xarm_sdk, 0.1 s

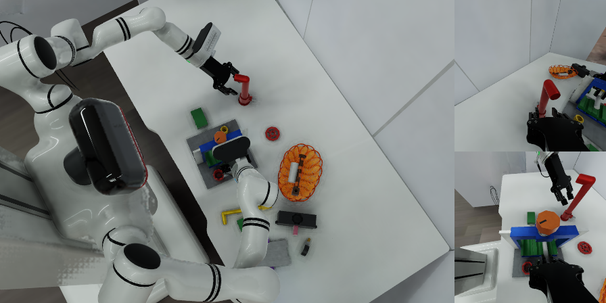R 311 -28 70, 5 50 -87, 99 -11 0, 12. L 432 162 91, 46 -61 -64, -80 -61 1, 38. Camera 144 -314 1347, 13 24 -96, 87 -49 -1
right.set_servo_cartesian([310.9, -28.4, 70.1, -179.9, -30.0, 83.8])
right.set_gripper_position(184)
left.set_servo_cartesian([432.0, 162.0, 91.2, 179.4, -49.9, -52.3])
left.set_gripper_position(584)

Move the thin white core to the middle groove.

right.set_servo_cartesian([299.3, -28.3, 69.0, -180.0, -29.9, 83.9])
right.set_gripper_position(0)
left.set_servo_cartesian([432.1, 161.9, 91.3, 179.5, -49.9, -52.4])
left.set_gripper_position(578)
